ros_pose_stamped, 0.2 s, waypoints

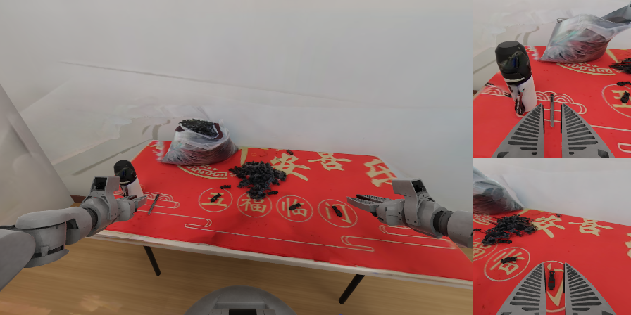R 370 -400 115, 82 23 -53, 28 -96 1, 34. L 370 368 109, 82 0 -57, -1 -100 0, 32. Base. Camera -117 24 605, 84 0 -55, 0 -100 1
right_pose: {position: {x: 0.3700, y: -0.3995, z: 0.1147}, orientation: {x: -0.864, y: -0.128, z: -0.482, w: 0.064}}
right_gripper: {position: 0.0345}
left_pose: {position: {x: 0.3700, y: 0.3684, z: 0.1091}, orientation: {x: -0.885, y: 0.004, z: -0.466, w: 0.000}}
left_gripper: {position: 0.0318}
base: {forward: 0.0000, left: 0.0000, turn_left: 0.000}

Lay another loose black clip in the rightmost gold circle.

right_pose: {position: {x: 0.3691, y: -0.3988, z: 0.1140}, orientation: {x: -0.864, y: -0.128, z: -0.482, w: 0.064}}
right_gripper: {position: 0.0360}
left_pose: {position: {x: 0.3699, y: 0.3685, z: 0.1090}, orientation: {x: -0.885, y: 0.004, z: -0.466, w: 0.001}}
left_gripper: {position: 0.0330}
base: {forward: -0.0001, left: 0.0001, turn_left: -0.001}
